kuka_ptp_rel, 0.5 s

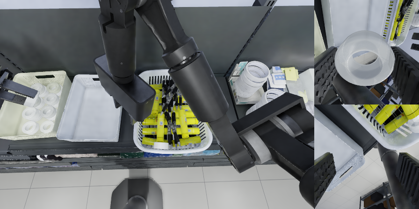R joints -46 90 57 -95 41 130 99, 419 -105 187, -11 11 -99, -73 -69 0, 60. L joints -116 -75 124 -114 -65 91 -61, 462 163 198, -7 -72 -69, 9 -69 71, 48. Camera 256 -177 554, 45 -3 -89, -3 -100 2

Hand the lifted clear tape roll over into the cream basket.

R: PTP_REL {A1 4.68, A2 -0.11, A3 -16.24, A4 0.90, A5 0.25, A6 6.15, A7 -19.13}
L: PTP_REL {A1 -10.32, A2 3.29, A3 15.59, A4 1.12, A5 6.04, A6 18.87, A7 -12.64}
L: GRIP(36.4)
